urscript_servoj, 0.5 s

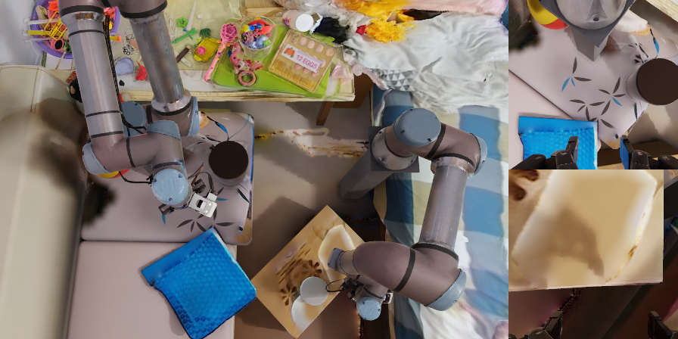R joints 247 -15 105 -160 -87 -70, -431 -400 282, 30 -19 -93, 67 -65 35, 88. L joints -78 -118 137 -104 -92 -24, -216 247 822, 8 4 -100, 59 -81 1, 48. Camera -435 43 2004, 26 1 -97, 2 -100 0
servoj([4.3120, -0.2591, 1.8383, -2.7865, -1.5188, -1.2136]) # right
rq_move(0) # right
servoj([-1.3625, -2.0603, 2.3949, -1.8120, -1.5990, -0.4141]) # left
rq_move(115) # left

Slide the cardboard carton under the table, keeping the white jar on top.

servoj([4.3089, -0.1808, 1.7869, -2.8152, -1.5198, -1.2165]) # right
rq_move(114) # left
